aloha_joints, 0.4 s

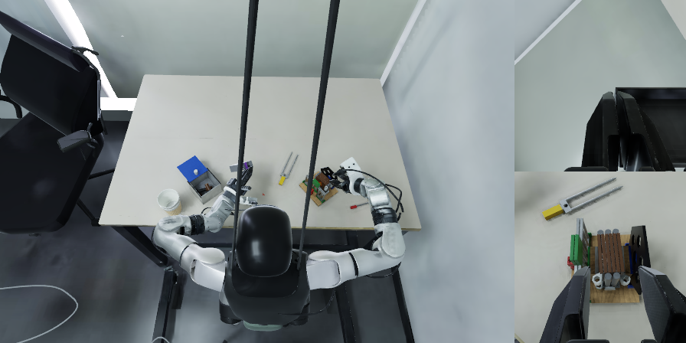R joints -41 -83 28 11 64 36 41, 341 -251 129, 59 45 -66, 59 -81 -2, 33. L joints -59 62 -85 -22 60 46 6, 356 46 161, 84 -53 13, 41 45 -79, 2. Camera -163 33 1019, 51 -1 -86, 1 -100 2
[-1.034, 1.077, -1.477, -0.376, 1.040, 0.806, 0.100, 0.02, -0.713, -1.455, 0.484, 0.186, 1.125, 0.627, 0.711, 0.41]

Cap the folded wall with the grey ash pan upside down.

[-1.395, 0.811, -1.688, -0.299, 1.402, 0.608, -0.539, 0.00, -1.019, -1.276, 0.513, 0.337, 1.242, 0.939, 0.873, 0.20]
